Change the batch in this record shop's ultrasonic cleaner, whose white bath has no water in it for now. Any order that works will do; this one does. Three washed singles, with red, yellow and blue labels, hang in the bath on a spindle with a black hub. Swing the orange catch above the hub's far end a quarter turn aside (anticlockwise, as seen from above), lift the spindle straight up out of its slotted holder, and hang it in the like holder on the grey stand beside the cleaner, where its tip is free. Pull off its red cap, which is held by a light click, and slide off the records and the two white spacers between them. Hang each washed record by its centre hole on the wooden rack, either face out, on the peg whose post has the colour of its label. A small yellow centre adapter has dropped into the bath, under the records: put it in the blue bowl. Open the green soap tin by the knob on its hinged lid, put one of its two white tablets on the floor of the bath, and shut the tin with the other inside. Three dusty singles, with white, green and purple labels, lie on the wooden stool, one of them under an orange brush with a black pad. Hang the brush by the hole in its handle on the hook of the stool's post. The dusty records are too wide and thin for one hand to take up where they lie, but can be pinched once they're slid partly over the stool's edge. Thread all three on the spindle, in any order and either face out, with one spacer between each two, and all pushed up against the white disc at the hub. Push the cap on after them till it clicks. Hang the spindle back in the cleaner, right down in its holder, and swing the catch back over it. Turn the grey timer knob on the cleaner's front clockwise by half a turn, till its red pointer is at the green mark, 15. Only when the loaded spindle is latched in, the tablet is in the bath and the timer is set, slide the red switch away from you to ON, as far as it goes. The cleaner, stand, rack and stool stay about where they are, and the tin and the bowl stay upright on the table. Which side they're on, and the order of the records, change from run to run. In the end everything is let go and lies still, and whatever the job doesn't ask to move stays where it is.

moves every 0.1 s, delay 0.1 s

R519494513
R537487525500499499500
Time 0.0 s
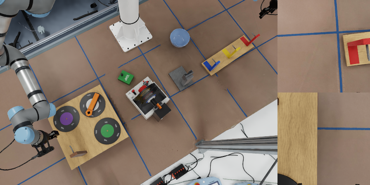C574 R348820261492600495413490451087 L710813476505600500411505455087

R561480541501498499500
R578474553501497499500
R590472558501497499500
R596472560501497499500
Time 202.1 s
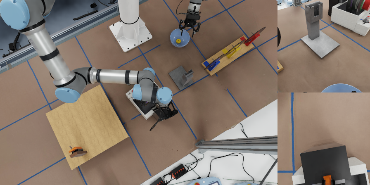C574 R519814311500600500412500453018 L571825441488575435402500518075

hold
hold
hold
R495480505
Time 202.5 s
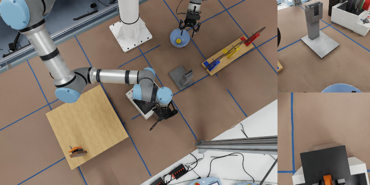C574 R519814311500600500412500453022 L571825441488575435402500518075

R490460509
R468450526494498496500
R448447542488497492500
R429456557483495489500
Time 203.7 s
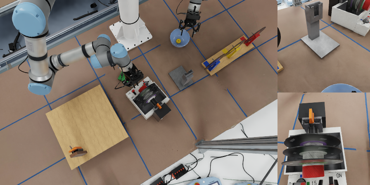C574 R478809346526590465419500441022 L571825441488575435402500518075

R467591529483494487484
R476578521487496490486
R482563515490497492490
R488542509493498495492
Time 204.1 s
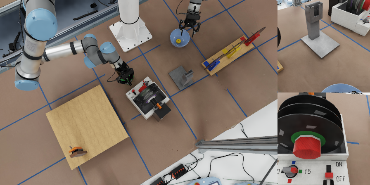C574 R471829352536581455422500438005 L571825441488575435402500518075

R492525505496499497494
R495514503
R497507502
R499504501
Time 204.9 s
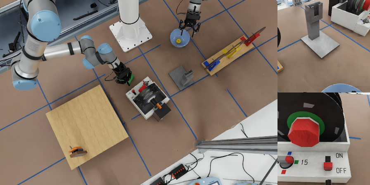C574 R469836354539579452422500437000 L571825441488575435402500518075

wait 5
R509514489
R517528479
R521529473
R523524472
R521514475
R518505478
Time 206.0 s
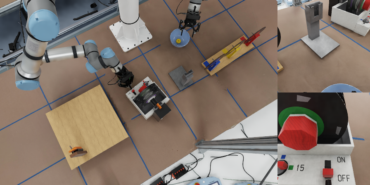C574 R473842348539579452422500437000 L571825441488575435402500518075

R515500482
R512499485
R509499489
R506499493
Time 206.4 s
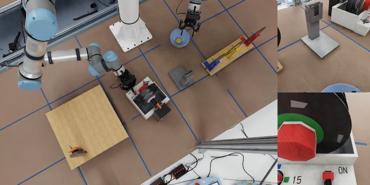C574 R477842344539579452422500437000 L571825441488575435402500518075

R503499496
R502499498
R501499498
R501499498
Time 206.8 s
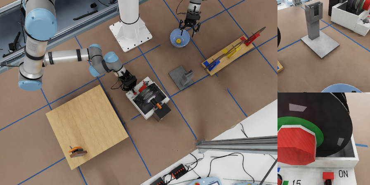C574 R477842343539579453422500437000 L571825441488575435402500518075

R501499498
R501499498
R501499498
R501499498
R501499498
R501499498
R493482508
R485465517
R475443524499500499514
R467427529500500500505
R465417520500500500536
R464412511500500500536
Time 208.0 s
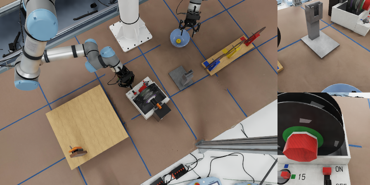C574 R471828348539579452422500437009 L571825441488575435402500518075

R471425504500500500540
R477440499500500500540
R485460498500500500540
R491476498500500500537
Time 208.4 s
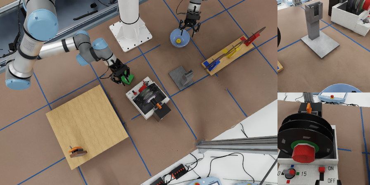C574 R465811349539579452422500437045 L571825441488575435402500518075

R495487498500500500525
R497494499500500500521
R499497499500500500516
R499499499500500500505
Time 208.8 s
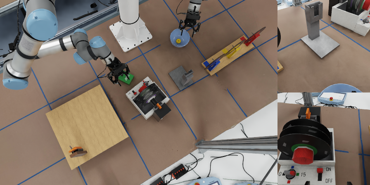C574 R463808349539579453422500437069 L571825441488575435402500518075

hold
hold
hold
hold
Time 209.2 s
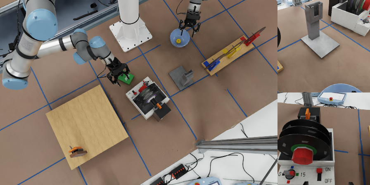C574 R463808349539579452422500437069 L571825441488575435402500518075

hold
hold
hold
hold
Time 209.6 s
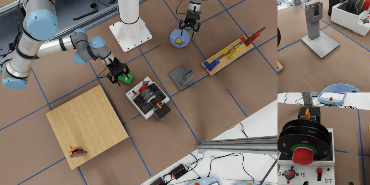C574 R463808349539579452422500437069 L571825441488575435402500518075

hold
hold
hold
hold
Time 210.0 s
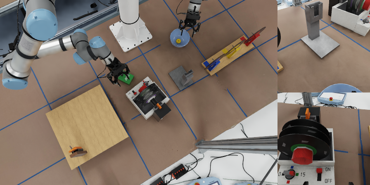C574 R463808349539579452422500437069 L571825441488575435402500518075

done
